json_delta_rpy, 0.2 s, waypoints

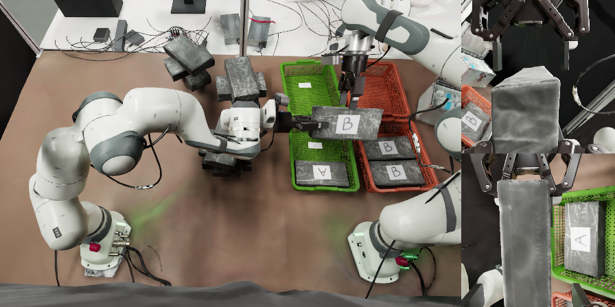R 377 -350 368, -69 -1 -72, 72 -1 -69, 88. L 337 -279 326, 1 -100 1, -72 0 69, 50. Camera -171 12 1095, 44 3 -90, 4 -100 -1

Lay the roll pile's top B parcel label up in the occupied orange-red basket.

{"right": {"position": {"x": -9.0, "y": 0.2, "z": -7.7}, "rotation": {"roll": 0.2, "pitch": 0.0, "yaw": -0.2}}, "left": {"position": {"x": -0.4, "y": -0.3, "z": -0.3}, "rotation": {"roll": 0.1, "pitch": 0.0, "yaw": 0.0}, "grip": 0.12}}
